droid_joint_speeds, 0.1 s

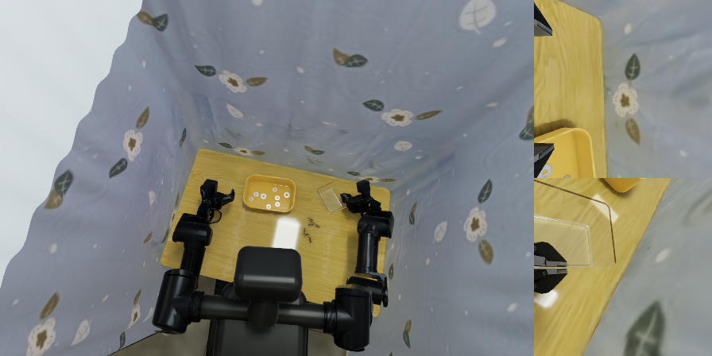R joints -9 -22 -6 -74 8 35 54, 486 -344 54, 51 46 -73, 49 -85 -19, 3. L joints 13 10 -1 -123 7 54 -6, 458 219 161, 80 -15 -58, -18 -98 1, 107. Camera 64 6 1420, 34 1 -94, 8 -100 2

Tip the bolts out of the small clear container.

[0.00, 0.01, 0.00, 0.05, 0.00, -0.05, -0.02, 1.00, 0.00, 0.00, 0.00, 0.00, 0.00, 0.00, 0.00, 0.00]
